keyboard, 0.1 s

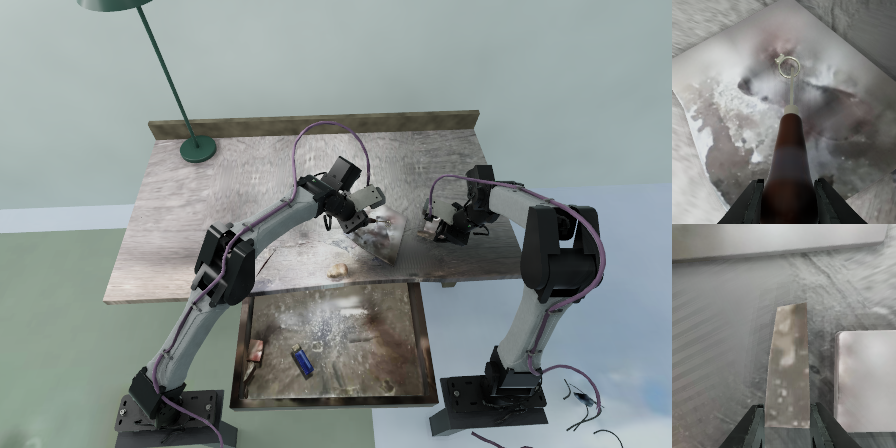R 276 830 536, -39 91 17, 39 -1 92, 20. L 69 803 569, 51 82 25, 41 2 -91, 21. Camera 884, 0 82 57, 100 0 0

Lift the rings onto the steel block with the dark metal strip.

R> a5 f3 s2 j1 x20 L> x21
